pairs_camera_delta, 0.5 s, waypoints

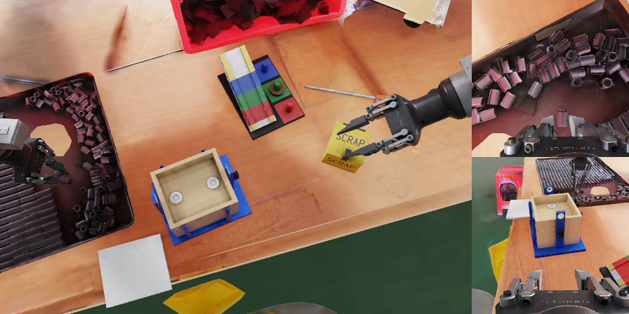R 202 -25 723, -80 37 47, -22 -91 35, 42. L -369 44 853, 25 37 90, -13 93 -35, 21. Camera 837, 0 -35 -94

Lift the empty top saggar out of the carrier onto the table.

R: position x=+0 y=+0 z=+0 rotation rx=+0.0 ry=+0.0 rz=+0.1 | L: position x=-5 y=-10 z=-26 rotation rx=+0.2 ry=+0.1 rz=-0.3 grip=+1
